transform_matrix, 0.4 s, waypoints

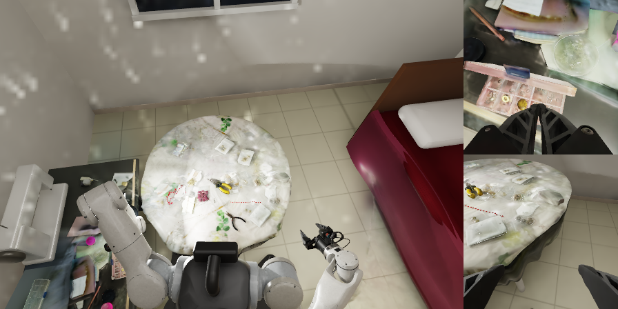R 252 -405 124, 74 32 -59, 39 -92 0, 82. L 143 468 45, -25 43 -87, 87 50 0, 0. Camera -83 -41 1305, 53 0 -85, 2 -100 1
right matrix: 0.545 0.389 0.742 0.252 0.228 -0.921 0.316 -0.405 0.807 -0.003 -0.591 0.124; gripper: 0.082
left matrix: -0.428 0.869 -0.250 0.143 0.752 0.495 0.435 0.468 0.501 -0.002 -0.865 0.045; gripper: 0.000

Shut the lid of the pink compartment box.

left matrix: -0.480 0.868 -0.129 0.142 0.839 0.497 0.221 0.476 0.256 -0.002 -0.967 0.067; gripper: 0.001
